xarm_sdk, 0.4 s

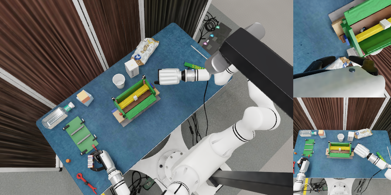R 438 -137 199, 39 10 -92, 38 89 26, 28, tips -9 75 129, -9 126 135, -15 88 81, -33 87 76, -52 92 73. L 353 411 70, 54 77 -34, 82 -57 0, 63, tips -7 58 139, -7 140 147, 6 89 89, 23 90 84, 42 97 82. Camera 139 207 1201, 26 -21 -94, -64 -77 0
right.set_servo_cartesian([437.9, -136.9, 199.1, 164.3, 17.9, 151.6])
right.set_gripper_position(234)
right.move_thumb(-9.3, 74.7, 129.0)
right.move_index(-8.5, 125.8, 135.0)
right.move_middle(-15.0, 88.0, 80.7)
right.move_ring(-32.9, 87.4, 75.9)
right.move_little(-51.9, 92.2, 72.7)
left.set_servo_cartesian([353.1, 410.6, 69.5, -179.7, -70.3, 54.9])
left.set_gripper_position(524)
left.move_thumb(-7.3, 58.3, 139.2)
left.move_index(-6.9, 139.7, 147.3)
left.move_middle(5.6, 89.0, 88.8)
left.move_ring(23.4, 90.3, 84.2)
left.move_little(41.9, 97.1, 81.7)

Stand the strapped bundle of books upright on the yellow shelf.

right.set_servo_cartesian([426.3, -197.4, 213.3, 159.8, 13.7, 142.3])
right.set_gripper_position(286)
right.move_index(-8.5, 125.0, 134.8)
left.set_servo_cartesian([368.0, 363.5, 101.0, -179.9, -70.0, 48.0])
left.set_gripper_position(139)
left.move_thumb(-7.3, 58.2, 139.2)
left.move_index(-6.9, 140.4, 147.4)
